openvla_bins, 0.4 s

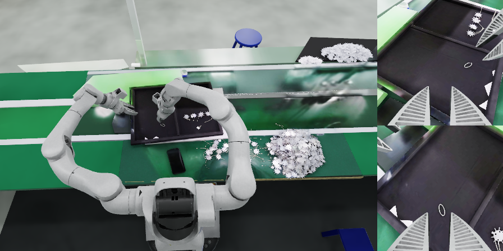R -163 -42 1373, -22 32 92, 69 -61 38, 38. L -339 -91 1362, 45 19 87, 55 71 -44, 38. Camera 1273, 0 -52 -85

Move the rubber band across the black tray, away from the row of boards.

133 127 115 128 128 128 84 128 128 128 128 128 128 83
